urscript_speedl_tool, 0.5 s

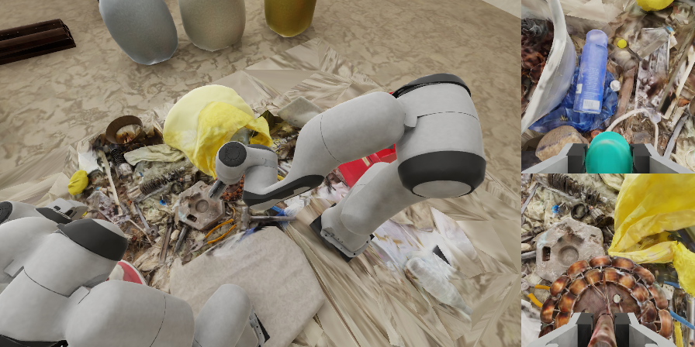R -121 727 333, -19 96 19, 53 -7 85, 15. L -726 824 164, -13 99 5, 48 2 88, 30. Camera 1051, 0 90 44, 100 0 0

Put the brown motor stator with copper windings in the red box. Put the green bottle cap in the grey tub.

speedl(in_tool([-0.039, 0.121, -0.078, 0.01, 0.00, -0.02]), a=5) # right
rq_move(254) # right
speedl(in_tool([0.050, -0.134, -0.035, 0.04, 0.01, -0.21]), a=5) # left
rq_move(255) # left
